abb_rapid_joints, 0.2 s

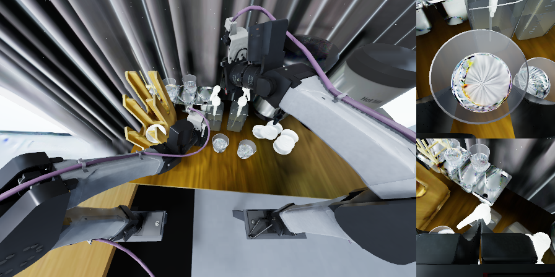R joints 22 95 92 -21 -7 -3, 455 -68 312, 80 45 -39, 50 -87 0, 0. L joints -39 94 43 26 -12 -5, 367 24 108, 82 -39 -41, -43 -90 -1, 70. Camera 54 -10 586, 51 -1 -86, -1 -100 0
T_ROB_R: MoveAbsJ [22.2,95.1,92.3,-20.6,-6.9,-3.0], vmax, fine, tool0;
T_ROB_R: g_MoveTo 0.0;
T_ROB_L: MoveAbsJ [-38.5,93.7,43.2,25.7,-12.2,-4.9], vmax, fine, tool0;
T_ROB_L: g_MoveTo 70.2;

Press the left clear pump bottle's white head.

T_ROB_L: MoveAbsJ [-36.0,95.7,51.1,23.4,2.4,1.0], vmax, fine, tool0;
T_ROB_L: g_MoveTo 52.2;
